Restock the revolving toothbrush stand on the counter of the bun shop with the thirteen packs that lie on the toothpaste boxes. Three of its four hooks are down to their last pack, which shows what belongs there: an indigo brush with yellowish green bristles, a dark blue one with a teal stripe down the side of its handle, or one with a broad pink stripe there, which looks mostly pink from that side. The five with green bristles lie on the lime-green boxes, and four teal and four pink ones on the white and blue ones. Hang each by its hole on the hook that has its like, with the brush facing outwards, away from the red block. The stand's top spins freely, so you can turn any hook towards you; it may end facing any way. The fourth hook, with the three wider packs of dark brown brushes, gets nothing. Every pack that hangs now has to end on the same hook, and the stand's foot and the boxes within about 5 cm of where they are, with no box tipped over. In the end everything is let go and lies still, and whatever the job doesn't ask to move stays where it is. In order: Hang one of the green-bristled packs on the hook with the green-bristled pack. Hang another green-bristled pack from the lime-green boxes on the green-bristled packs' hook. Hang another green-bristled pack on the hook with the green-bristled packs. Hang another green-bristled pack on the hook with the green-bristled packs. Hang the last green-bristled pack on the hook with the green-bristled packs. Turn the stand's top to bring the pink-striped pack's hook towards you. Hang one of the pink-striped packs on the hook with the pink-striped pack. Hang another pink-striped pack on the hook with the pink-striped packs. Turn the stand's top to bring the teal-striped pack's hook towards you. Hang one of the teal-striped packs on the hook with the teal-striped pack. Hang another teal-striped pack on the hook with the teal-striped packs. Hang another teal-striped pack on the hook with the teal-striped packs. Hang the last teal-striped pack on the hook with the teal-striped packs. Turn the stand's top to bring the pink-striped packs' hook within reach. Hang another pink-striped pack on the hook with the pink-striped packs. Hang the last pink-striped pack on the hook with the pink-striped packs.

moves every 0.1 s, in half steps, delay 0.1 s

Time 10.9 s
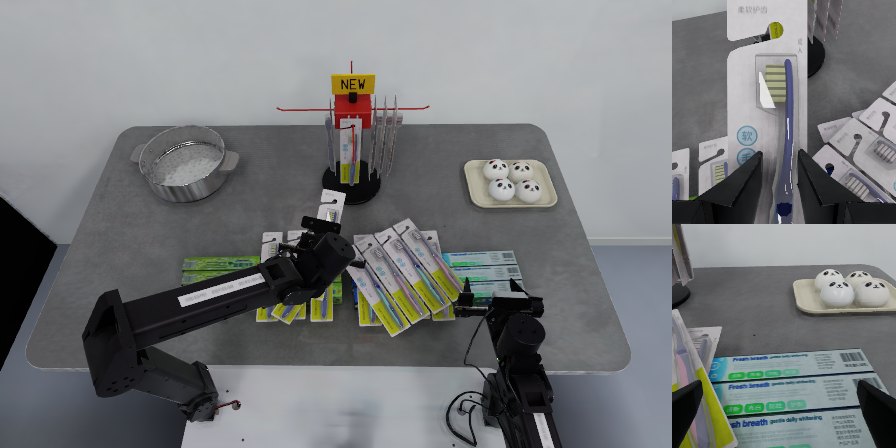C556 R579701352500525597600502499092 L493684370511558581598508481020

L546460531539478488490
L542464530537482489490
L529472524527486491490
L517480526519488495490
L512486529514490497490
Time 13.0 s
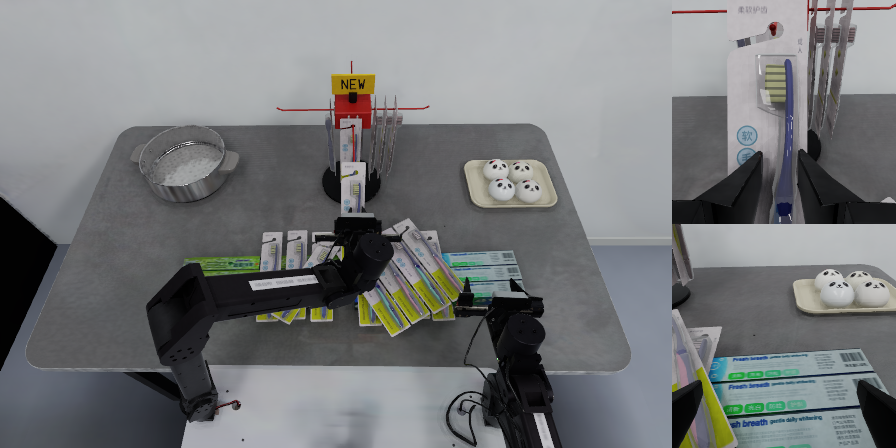C556 R579701352500525597600502499092 L506676383500525597600501500020

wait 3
L498502516
L496506531503502499490
L500508532
L504506527
L506510528
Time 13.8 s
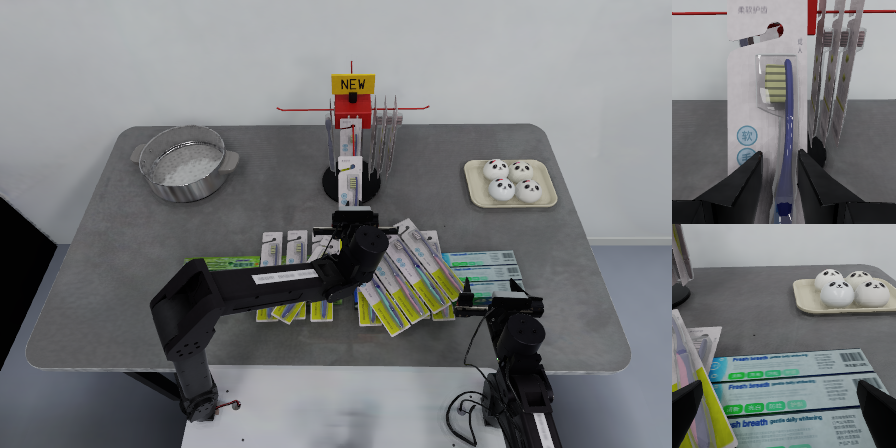C556 R579701352500525597600502499092 L505677388499523597600501501020

L504512534
L505510547
L504504560
L504500566
L506502567
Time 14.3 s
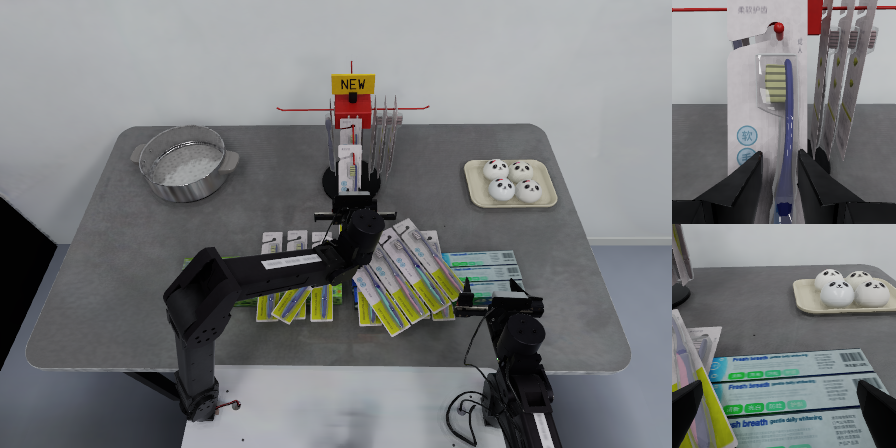C556 R579701352500525597600502499092 L505678399499523597600500501020

L507508557511502500490
L507514548523502501490
L506512543532504502490
L504508545533504503490
L503506542532504502490
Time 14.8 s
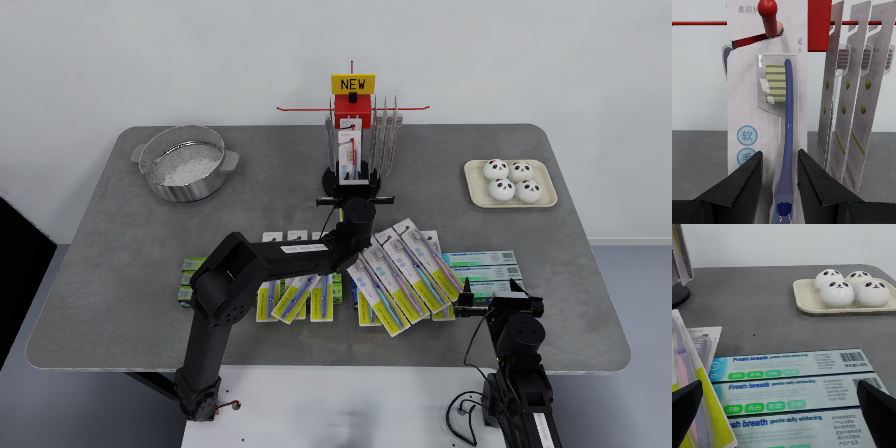C556 R579701352500525597600502499092 L505680413499509600600500502021

L506504535527504502490
L504504527521504502490
L505502515512502503490
L506500513510502502490
L506502513510504502490
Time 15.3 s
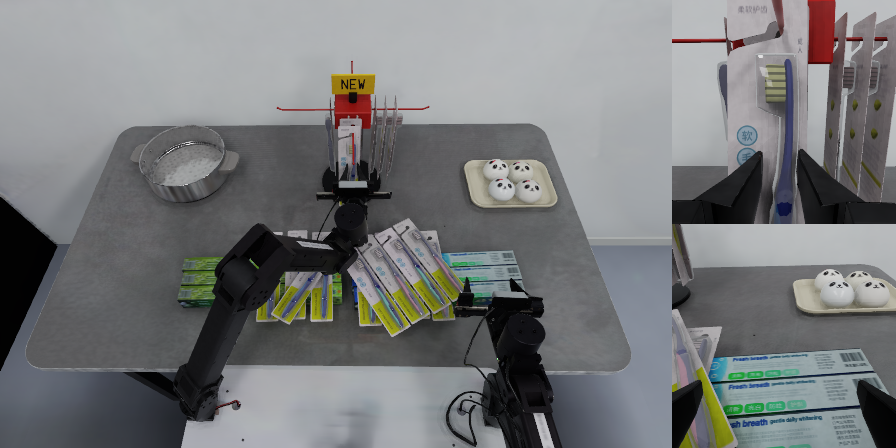C556 R579701352500525597600502499092 L505680420499491600600500501021

L505506515510504502490
L505504515510504502490
L506502513510504502490
L506504513510502502490
L507504509507502503490
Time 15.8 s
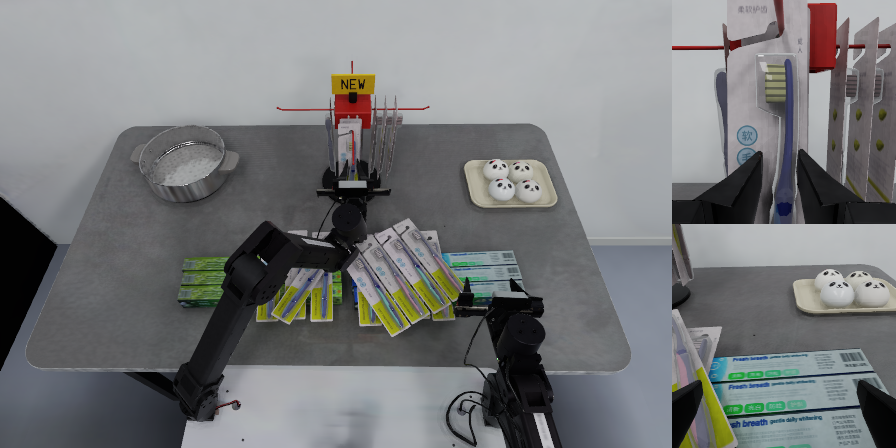C556 R579701352500525597600502499092 L505680423499483599600500501021

L506504502
L506502500
L506504500
L506504500
L506506500
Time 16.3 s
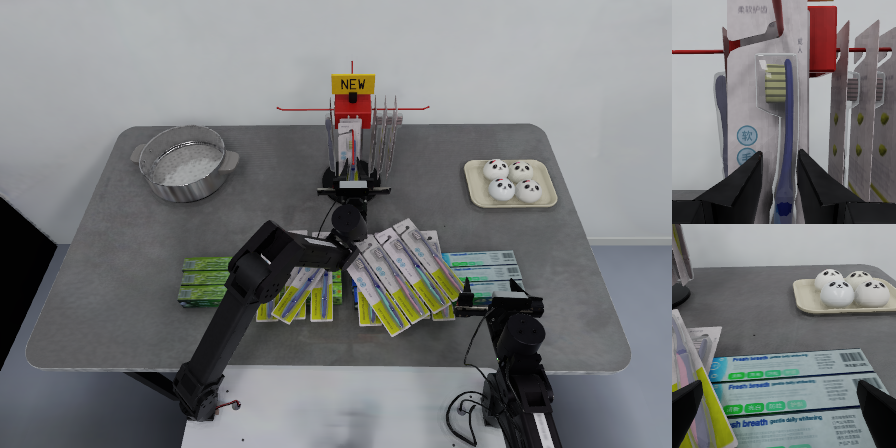C556 R579701352500525597600502499092 L505680424499480598600500501021

L504506500
L503506499
hold
hold
hold
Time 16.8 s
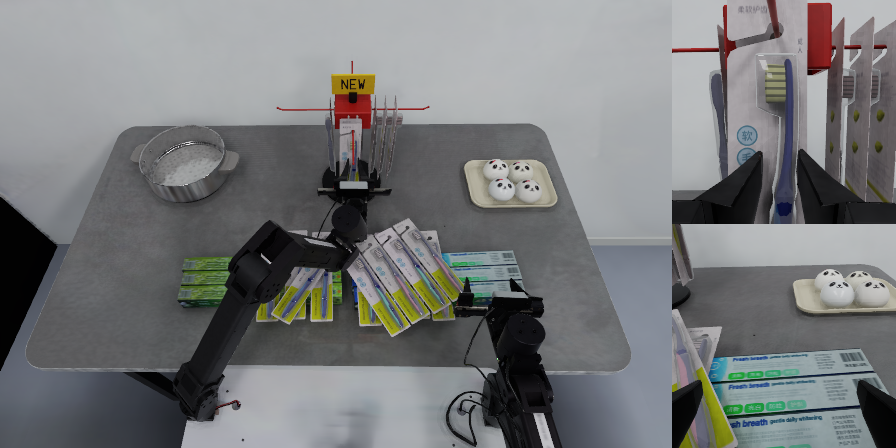C556 R579701352500525597600502499092 L505681424500481598600501500021

hold
L500500500500500500514
L502500501500500500510
L500500500500500500507
hold
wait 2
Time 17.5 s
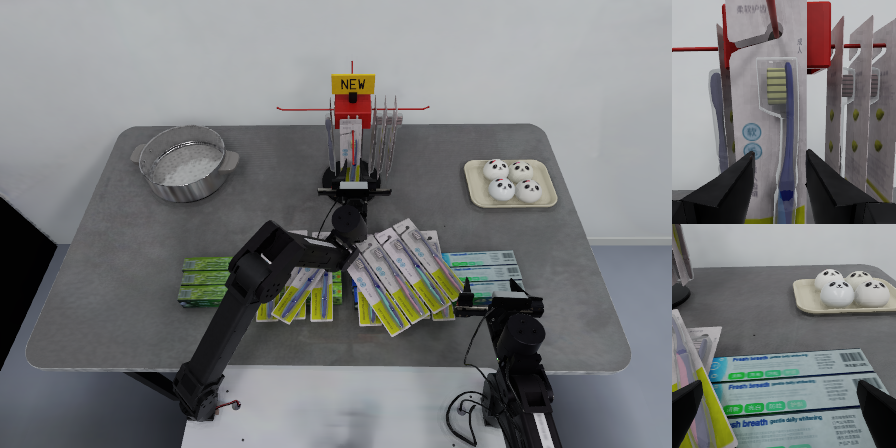C556 R579701352500525597600502499092 L505681424500481598600501500030

L497502471496502500500
L496504440491504501500
L497492438494502498500
L488492448483504500500
L474504453471506503500
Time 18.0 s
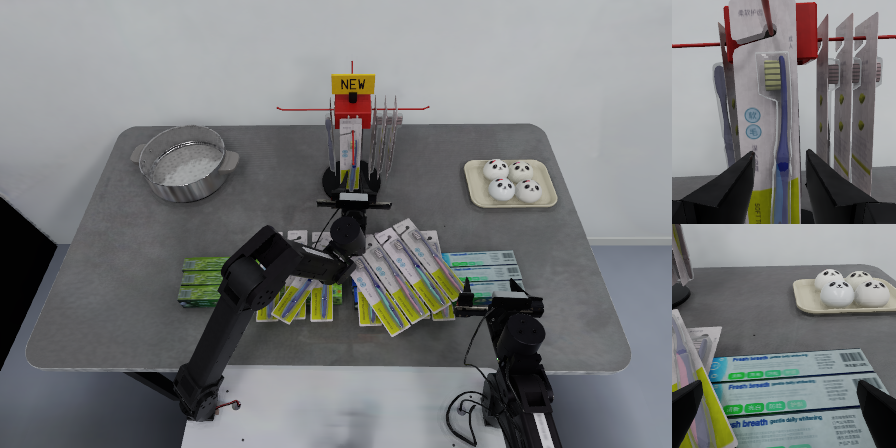C556 R579701352500525597600502499092 L505683414504487599600504497030

L472508452464508505500
L475514449461510506500
L478520448460512508500
L478518448460512508500
L478520448460510508500
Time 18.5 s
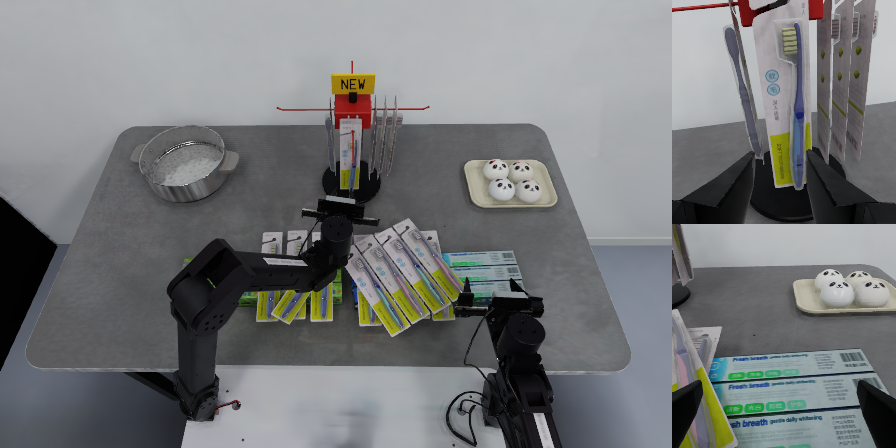C556 R579701352500525597600502499092 L499686403511516598599509488030

L477520445460510508500
L475520445460510508500
L475518445460510508500
L475516445460510508500
L473514444460510508500
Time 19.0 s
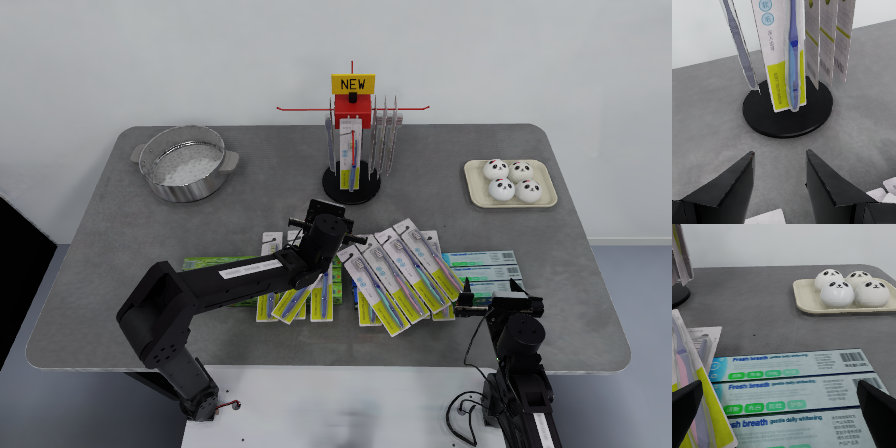C556 R579701352500525597600502499092 L494691390517548586596511475030

L473514444460510508500
L473514444460510508500
L473512444460510508500
L473510444462508509500
L473510444463508507500
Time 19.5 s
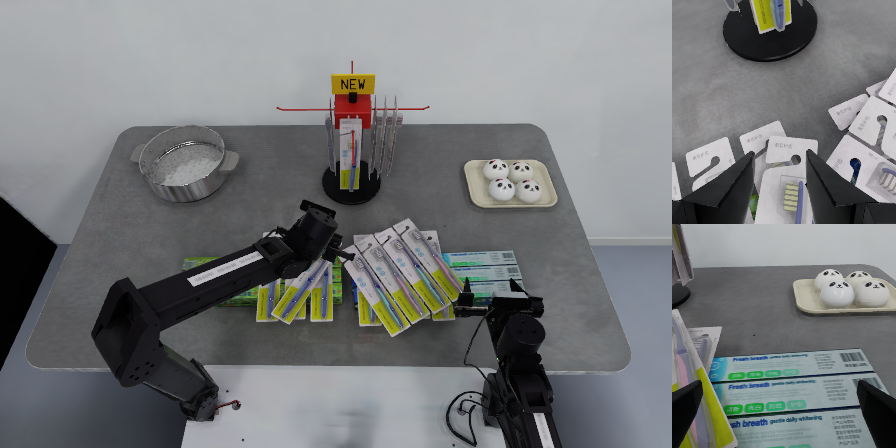C556 R579701352500525597600502499092 L489696376519574564592508463030

L471510443463510507500
L473508448465510507500
L479504455469508507500
L482502463476506506500
L488502480488504504500
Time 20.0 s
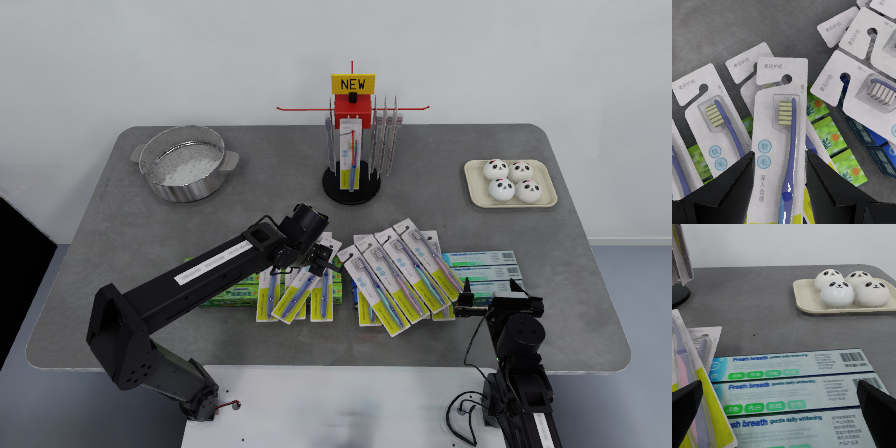C556 R579701352500525597600502499092 L483700364518590539589502455030

L494506489493502501500
L496508494493502501500
L496510494493502501500
L496510494493502501500
L497508497496502500500
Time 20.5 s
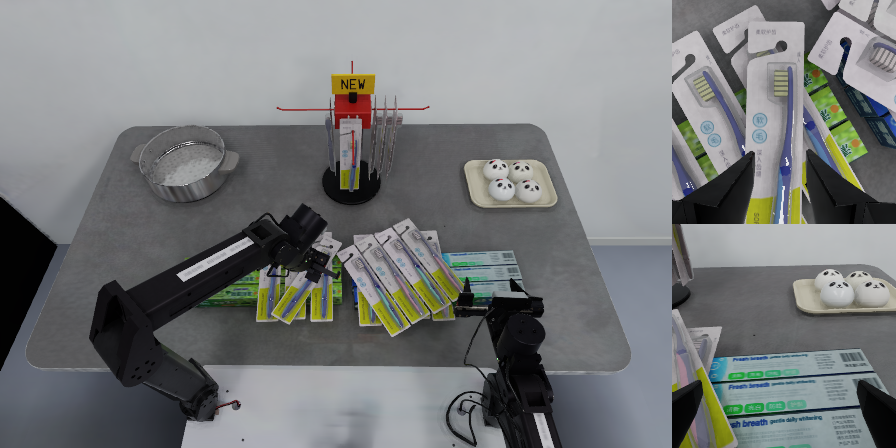C556 R579701352500525597600502499092 L482703360516594530588500453030

L497508497496502500500
L498508495496502500500
L497504497
hold
L499494504
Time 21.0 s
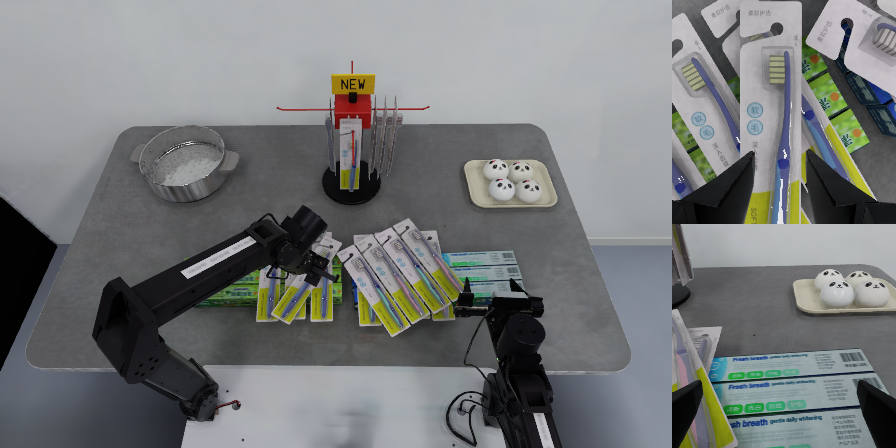C556 R579701352500525597600502499092 L481706359515595525587499451030

L499494504
L499494504
L501494503
L501494503
L501496503
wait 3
L504514506
L506528511
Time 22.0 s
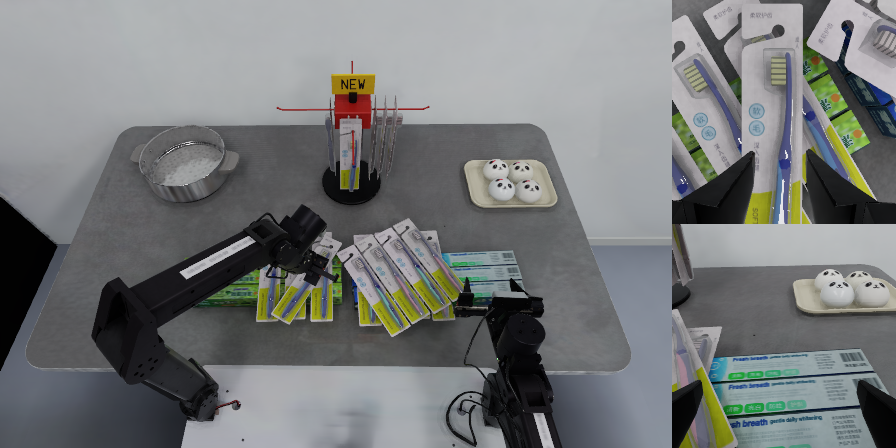C556 R579701352500525597600502499092 L481705359516595526587499451030

L506536511
L505528509
L506522507
L504520506
L502520505
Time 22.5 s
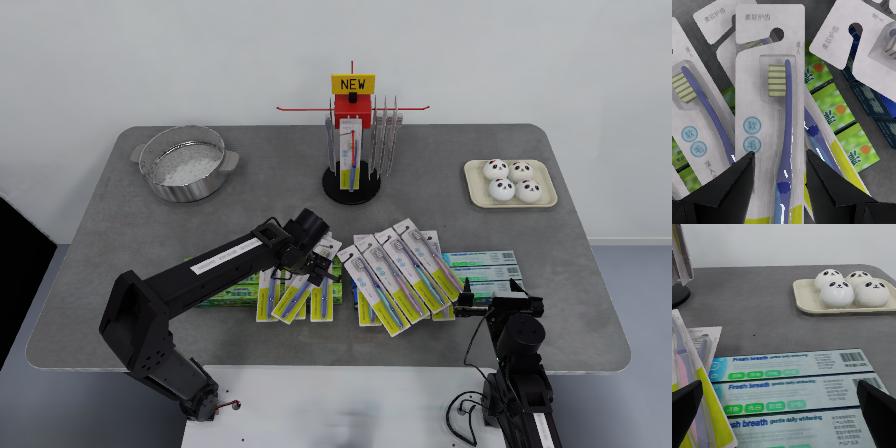C556 R579701352500525597600502499092 L483711361516595527587499451030

L502520505
L503520503
L503520503
L501516503
L499510502
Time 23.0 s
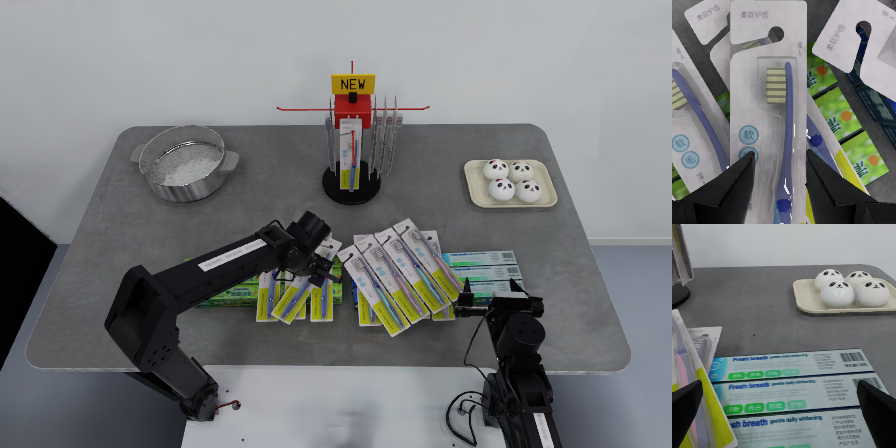C556 R579701352500525597600502499092 L483714362516595527587499451030

L500506500
L501506498497500501470
L501506498497500501470
L499506497497500501481
L499504497499500502481
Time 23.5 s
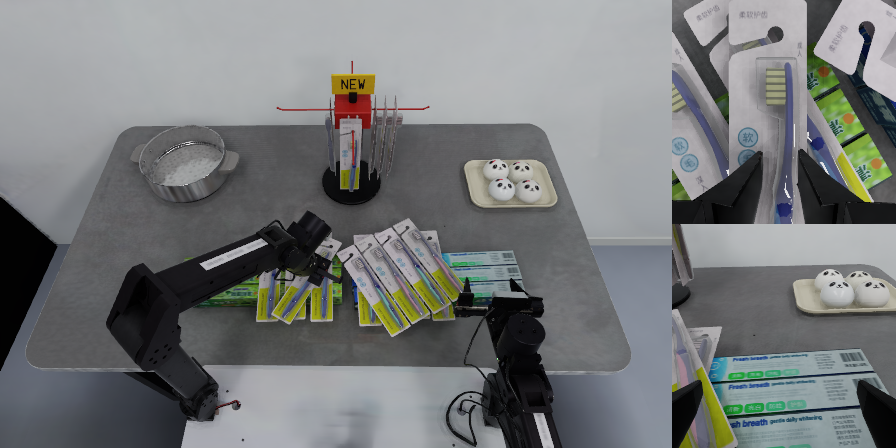C556 R579701352500525597600502499092 L483715363516595527587499452020

L499504497499500502480
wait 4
L504468501504498500490
L509436506512494498490
L519428516526488493490
L525440523536482491490
L529450524539480490490
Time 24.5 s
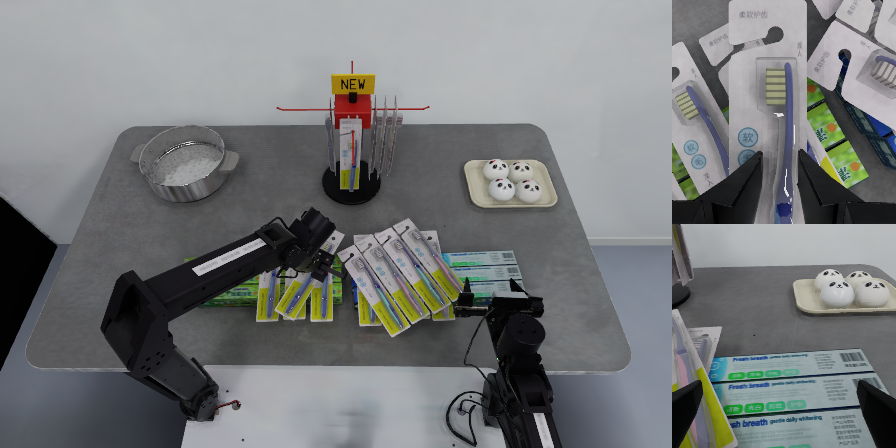C556 R579701352500525597600502499092 L487705364516591538589503455020

L529448529542478487490
L530446532542478487490
L530444532544478487490
L529444529544478487490
L528444528542476487490
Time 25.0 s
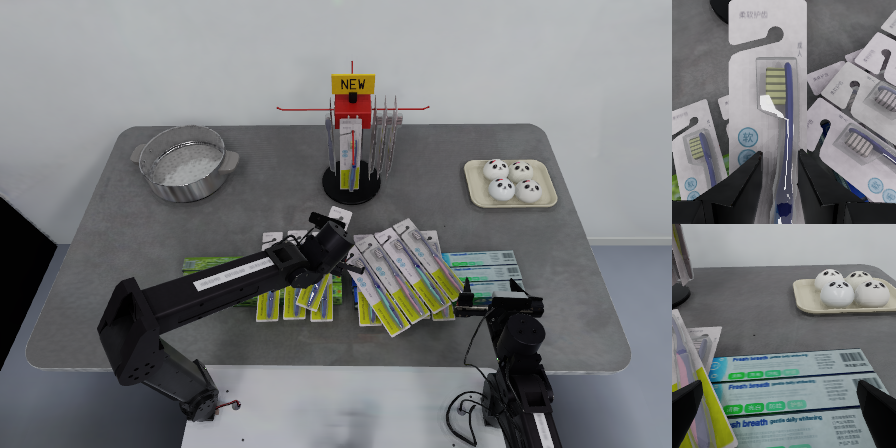C556 R579701352500525597600502499092 L493696368515576563594508468020

L529444529543476485490
L528444528543478485490
L528442528543478485490
L526442526542478487490
L527442524542478487490
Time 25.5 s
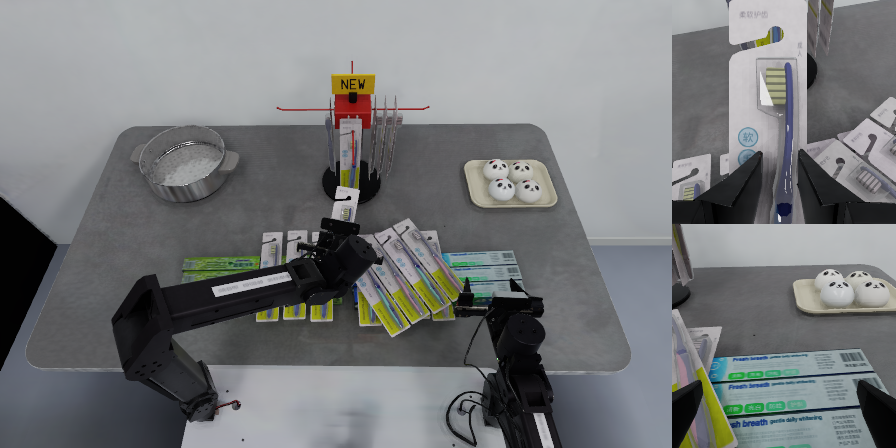C556 R579701352500525597600502499092 L500686374509552585599508485020

L527438524544478487490
L517452528532482489490
L506466528521488491490
L500476526513492494490
L502480522510494496490
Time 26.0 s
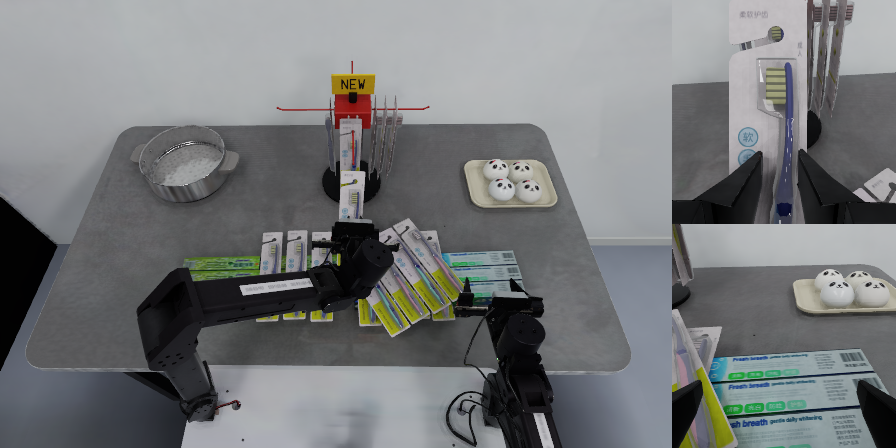C556 R579701352500525597600502499092 L505678379501531595600504497021

L501482520510496496490
L502484518510496496490
L502484518510494497490
L500486517507494499490
L497486512505496498490
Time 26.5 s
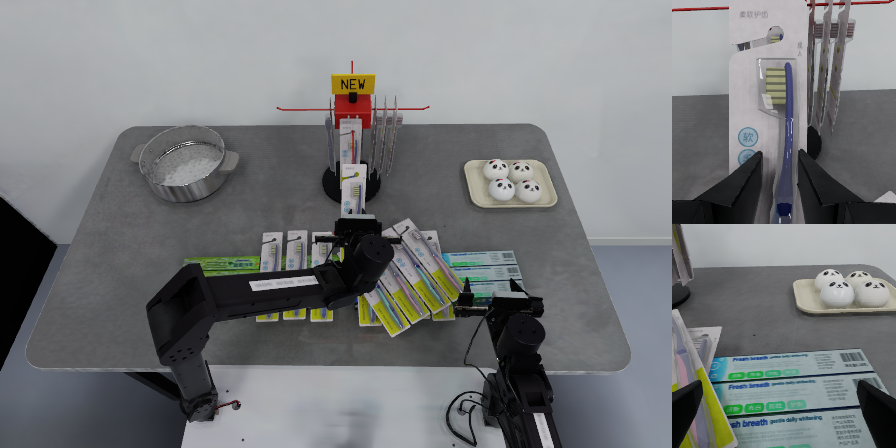C556 R579701352500525597600502499092 L506677382500525597600503499021

L495488507503496497490
L497490503
L497492503
L497492503
L497492503
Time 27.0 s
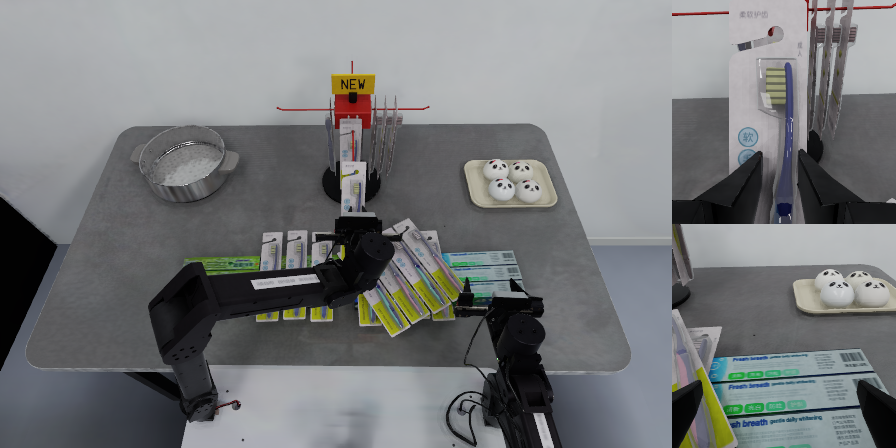C556 R579701352500525597600502499092 L506676383499524597600503500021

L497494503
L497496501
hold
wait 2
L497500512503502499490
L495504524
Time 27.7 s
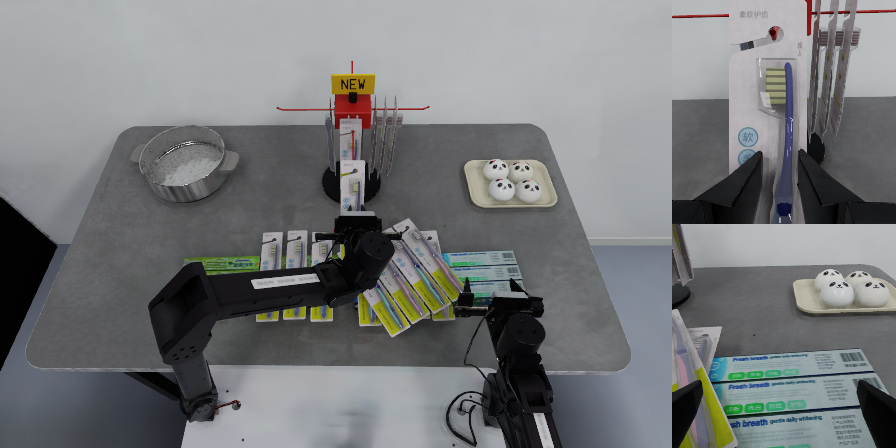C556 R579701352500525597600502499092 L506675384498523597600502502021

L498506527
L503510525
L504514527
L504516534
L505512541
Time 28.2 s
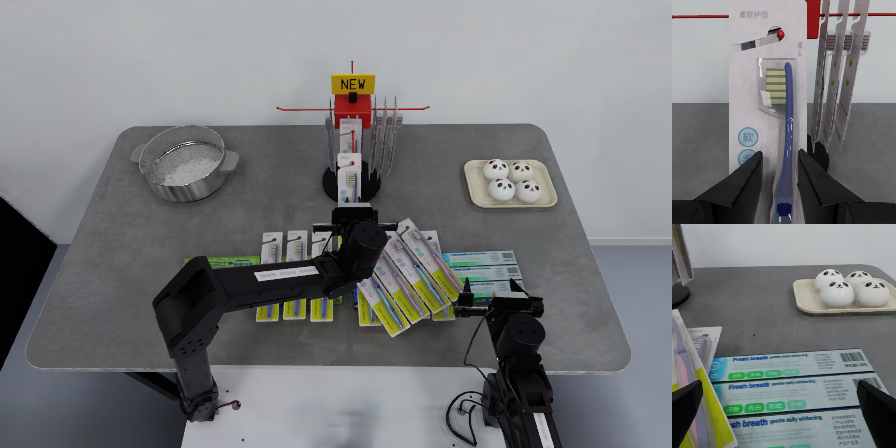C556 R579701352500525597600502499092 L504676391498523597600501502021

L506506543
L506502543
L506504545
L506510545512504503490
L506516543525504503490
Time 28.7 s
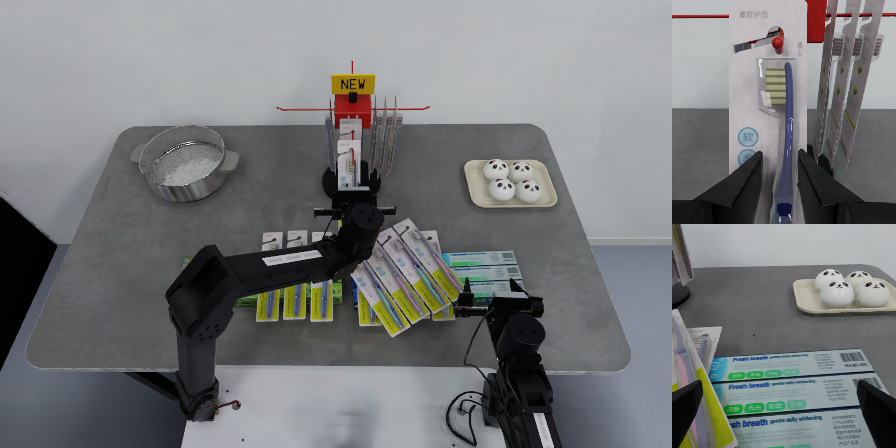C556 R579701352500525597600502499092 L504677401498521598600501502021

L506514543532504502490
L506508545534504501490
L505506541532504502490
L506502535527504502490
L506502528523502503490
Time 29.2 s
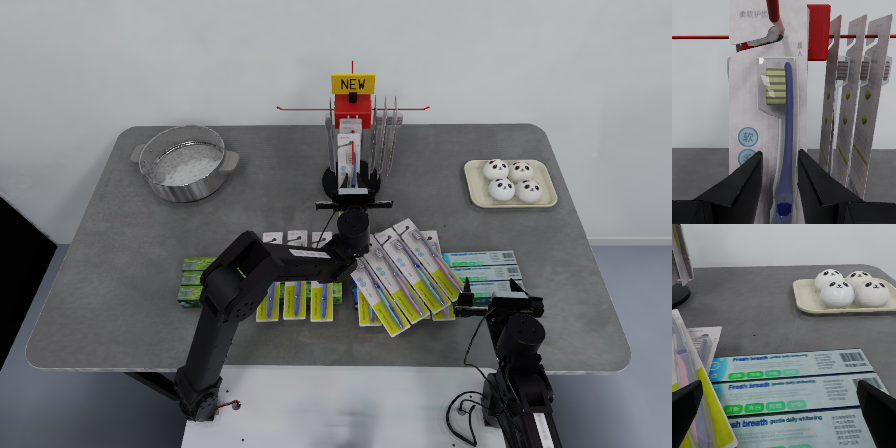C556 R579701352500525597600502499092 L504680412498498600600500502021

L505500515514502503490
L504502510511504504490
L506502513510504502490
L507508516509502504490
L507508516509502504490
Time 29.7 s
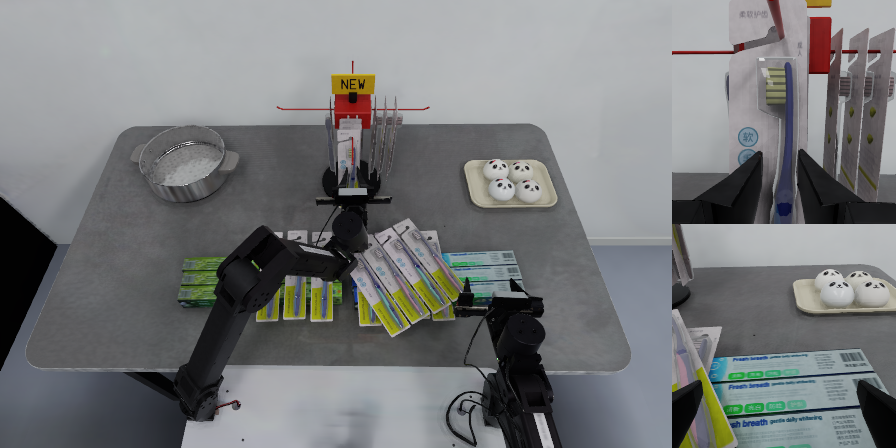C556 R579701352500525597600502499092 L504679416498487599600500502021

L507506516511504504490
L505508515511504504490
L505506509507504505490
L506506502
L507504499
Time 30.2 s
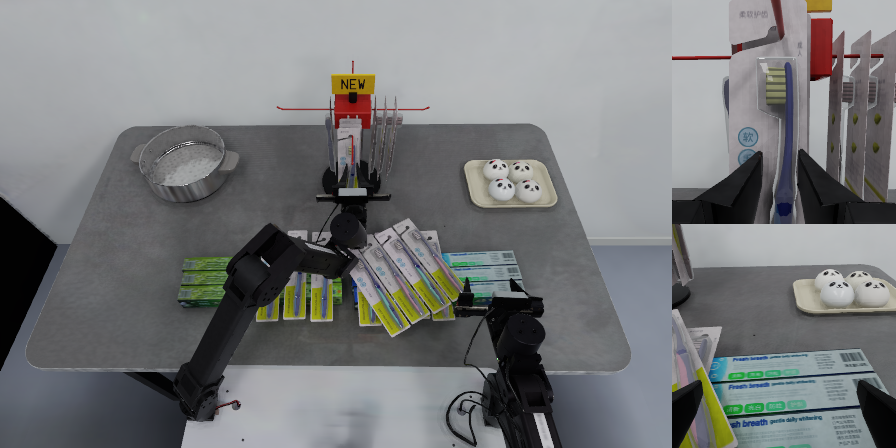C556 R579701352500525597600502499092 L504680419498479598600500502021

L506506500
L506508500
L506508500
L506508500
L504506500
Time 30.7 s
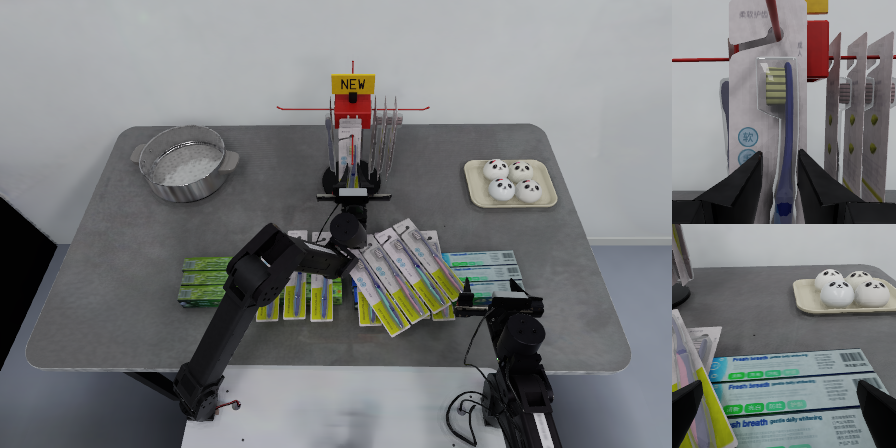C556 R579701352500525597600502499092 L505680419500479598600501501021

L502504501
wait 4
L500500500500500500514
L500500500500500500510
L500500500500500500507
hold
